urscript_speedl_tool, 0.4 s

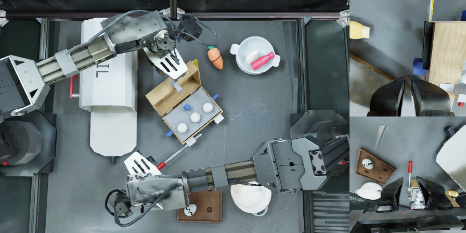R -39 751 -70, 13 99 8, -63 2 77, 35. L -31 711 208, 4 99 -13, 63 -12 -77, 0. Camera 851, 1 99 11, 100 -1 0

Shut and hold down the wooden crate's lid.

speedl(in_tool([0.005, 0.001, 0.031, -0.01, 0.00, 0.00]), a=5) # right
rq_move(112) # right
speedl(in_tool([0.000, -0.002, 0.012, 0.00, 0.00, 0.00]), a=5) # left
rq_move(255) # left
